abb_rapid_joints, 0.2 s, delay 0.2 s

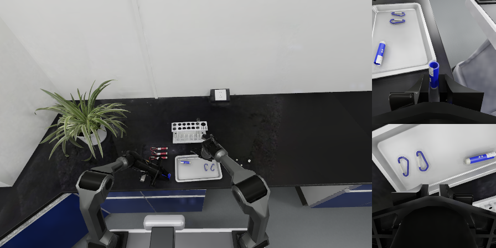R joints 24 110 -80 -3 52 43, 388 -138 85, 25 4 -97, 28 95 11, 17. L joints -11 117 -61 -60 61 -52, 295 70 45, -16 -74 -65, -98 17 5, 12. Camera -56 -58 921, 63 2 -77, 0 -100 -3
T_ROB_R: MoveAbsJ [24.3,110.4,-80.2,-3.4,51.9,42.5], vmax, fine, tool0;
T_ROB_R: g_MoveTo 16.8;
T_ROB_L: MoveAbsJ [-11.1,116.7,-61.4,-60.2,61.4,-51.8], vmax, fine, tool0;
T_ROB_L: g_MoveTo 12.0;

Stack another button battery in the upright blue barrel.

T_ROB_R: MoveAbsJ [15.8,108.5,-72.7,-8.8,45.8,47.3], vmax, fine, tool0;
T_ROB_R: g_MoveTo 20.3;
T_ROB_L: g_MoveTo 0.0;
